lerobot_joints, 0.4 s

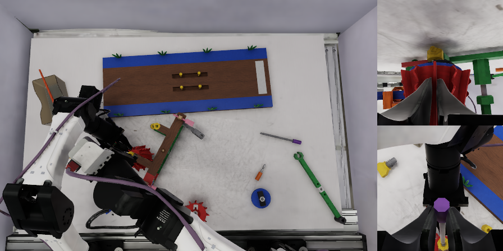R joints 60 118 114 -22 11 2, 330 193 254, 61 67 -42, 75 -66 6, 12. L joints -4 130 102 -77 26 -49, 341 184 52, -29 -41 -86, 75 -66 6, 3. Camera 310 -6 841, 13 -1 -99, 0 -100 1
{"right_j1.pos": 59.5, "right_j2.pos": 118.4, "right_j3.pos": 114.4, "right_j4.pos": -22.5, "right_j5.pos": 11.1, "right_j6.pos": 1.8, "right_grip.pos": 14, "left_j1.pos": -4.1, "left_j2.pos": 130.2, "left_j3.pos": 101.6, "left_j4.pos": -77.5, "left_j5.pos": 25.7, "left_j6.pos": -48.5, "left_grip.pos": 3}

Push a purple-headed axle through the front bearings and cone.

{"right_j1.pos": 59.3, "right_j2.pos": 118.2, "right_j3.pos": 113.1, "right_j4.pos": -21.9, "right_j5.pos": 11.4, "right_j6.pos": 1.6, "right_grip.pos": 0, "left_j1.pos": -4.1, "left_j2.pos": 130.2, "left_j3.pos": 101.6, "left_j4.pos": -77.5, "left_j5.pos": 25.7, "left_j6.pos": -48.5, "left_grip.pos": 0}
